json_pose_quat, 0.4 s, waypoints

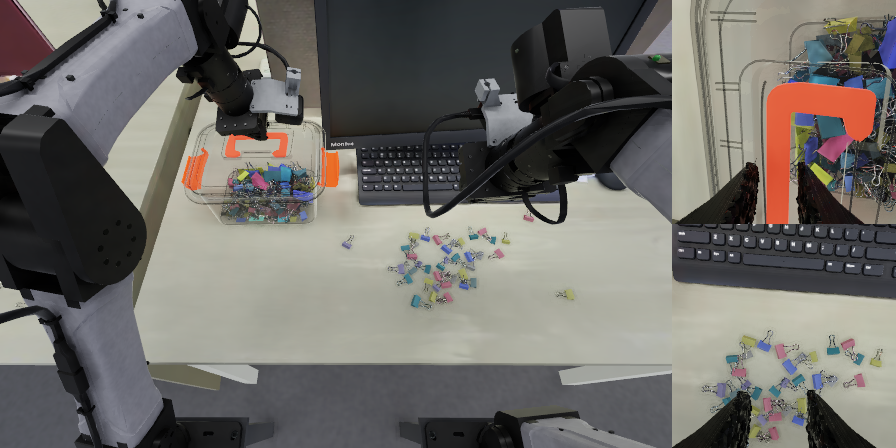R 323 -200 191, 40 4 -92, 9 -100 0, 30. L 475 128 150, 26 -17 -95, -96 0 -26, 22. Camera 45 -9 564, 50 1 -86, 0 -100 -1
{"right": {"position": [0.323, -0.200, 0.191], "rotation": [0.009, -0.978, -0.044, -0.206], "gripper": 0.030}, "left": {"position": [0.475, 0.128, 0.150], "rotation": [0.035, -0.691, 0.705, -0.153], "gripper": 0.022}}

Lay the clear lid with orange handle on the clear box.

{"right": {"rotation": [0.012, -0.977, -0.043, -0.207]}, "left": {"position": [0.427, 0.140, 0.192], "rotation": [0.034, -0.691, 0.706, -0.152], "gripper": 0.021}}
